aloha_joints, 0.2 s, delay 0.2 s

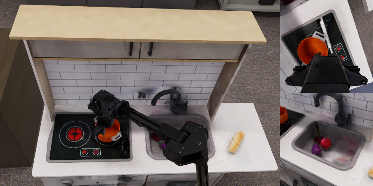R joints 46 20 -7 0 78 163, 261 273 98, 0 -2 -100, -89 46 -1, 25. Camera -193 257 858, 61 -12 -78, -9 -99 8
[0.804, 0.349, -0.129, -0.005, 1.364, 2.846, 0.44]

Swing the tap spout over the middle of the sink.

[0.725, 0.238, -0.030, -0.139, 1.306, 2.642, 0.99]
